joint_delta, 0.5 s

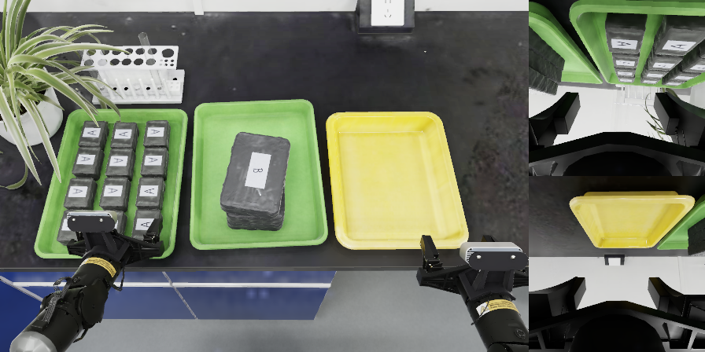R joints -1 33 -19 7 19 -8, 227 -296 208, 89 2 -46, -2 100 0, 85. L joints -10 64 -15 -22 -8 13, 283 262 129, 81 -8 -58, 4 100 -9, 84. Camera -25 6 896, 48 1 -88, 2 -100 -1

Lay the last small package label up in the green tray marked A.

R500500500500500500501 L559342478544649503501
